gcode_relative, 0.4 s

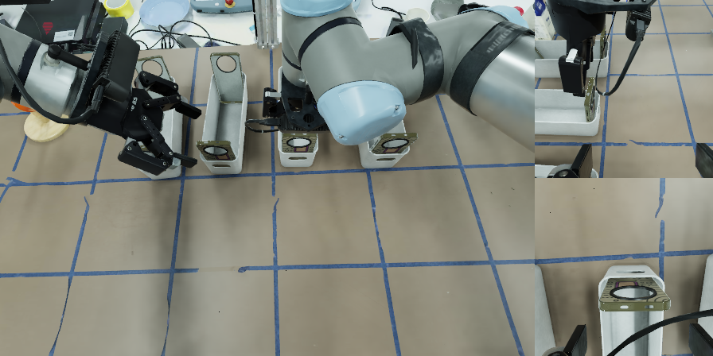R 572 -64 200, 14 0 -99, 4 100 0, 87. L 476 112 302, 0 -71 -71, -100 -1 0, 88. Camera 224 -14 693, 42 4 -91, -2 -100 -5

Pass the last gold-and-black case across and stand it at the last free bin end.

T1 G91 G1 X1.7 Y0.4 Z6.2 A0.0 B0.0 C0.0 S87.6
